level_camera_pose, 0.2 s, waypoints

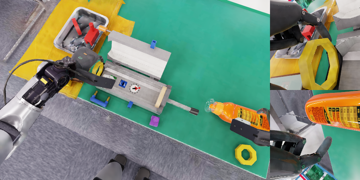R 443 624 49, 13 99 -5, 37 0 93, 92, tips 45 74 148, 59 160 151, 32 95 72, 10 104 72, -13 111 70. L -168 697 291, 1 100 3, -41 3 -91, 73, tips 47 -105 136, 49 -163 153, 18 -97 70, -3 -104 71, -18 -108 68. Camera 759, 0 96 28, 100 0 0
R611656262513599495537500593092t500500500i500500500m500500500r500500500l500500500 L458674323501600503459503409073t500500500i500500500m500500500r500500500l500500500

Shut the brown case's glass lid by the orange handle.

R611656262513599495537500593097 L458675322501600503459503409067i500501500
